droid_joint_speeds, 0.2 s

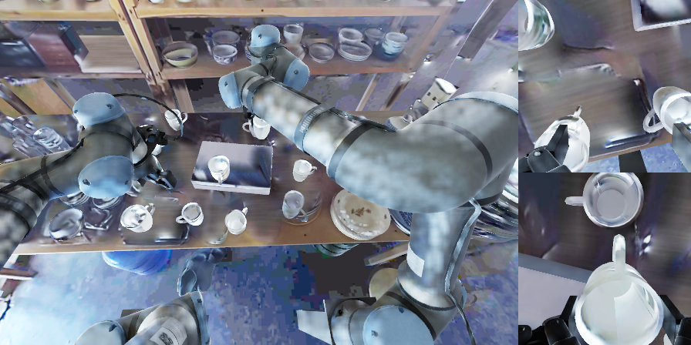R joints -59 -121 -73 -76 90 22, 666 -54 171, 0 0 -100, 14 -99 0, 70. L joints -74 -78 -124 -68 90 31, 394 280 172, 0 1 -100, -27 -96 0, 87. Camera 69 -3 763, 53 -4 -85, -4 -100 2

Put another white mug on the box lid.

[0.27, 0.12, -0.13, 0.01, 0.00, 0.69, 0.65, 0.74, 0.24, -0.41, 0.17, -0.01, 1.13, 0.01]
